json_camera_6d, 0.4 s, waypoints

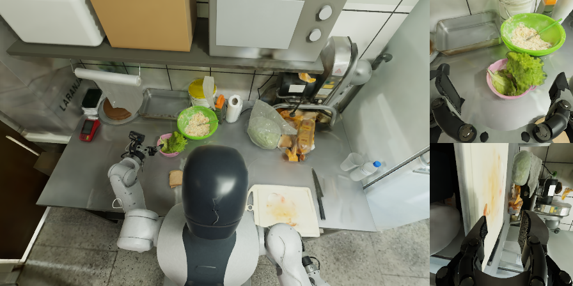R 386 464 1019, -27 -71 65, -5 -67 -74, 46. L -331 -15 1068, 33 -64 69, 94 31 -15, 121. Camera 1167, 1 -51 -86
{"right": {"position": [0.386, 0.464, 1.019], "rotation": [-0.962, 0.228, -0.147, -0.046, -0.670, -0.741], "gripper": 0.046}, "left": {"position": [-0.331, -0.015, 1.068], "rotation": [0.117, -0.699, -0.705, 0.937, 0.313, -0.155], "gripper": 0.121}}

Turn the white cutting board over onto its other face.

{"right": {"position": [0.385, 0.511, 1.049], "rotation": [-0.982, 0.154, -0.106, 0.011, -0.522, -0.853], "gripper": 0.045}, "left": {"position": [-0.331, -0.015, 1.068], "rotation": [0.117, -0.699, -0.705, 0.937, 0.313, -0.155], "gripper": 0.121}}
